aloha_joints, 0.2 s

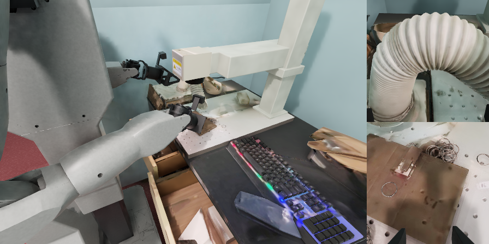R joints 20 -9 16 116 11 -41 22, 436 -48 61, 64 44 -63, 55 -83 -2, 37. L joints -30 3 2 -127 5 26 1, 451 228 161, 94 -3 -34, -2 -100 3, 89. Camera 114 -562 508, 36 73 -59, 90 -44 0
[-0.530, 0.048, 0.034, -2.211, 0.087, 0.456, 0.010, 0.99, 0.355, -0.153, 0.273, 2.021, 0.183, -0.717, 0.381, 0.41]

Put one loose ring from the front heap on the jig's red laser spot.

[-0.530, 0.048, 0.034, -2.211, 0.087, 0.456, 0.010, 0.99, 0.386, -0.157, 0.258, 2.043, 0.181, -0.700, 0.372, 0.43]
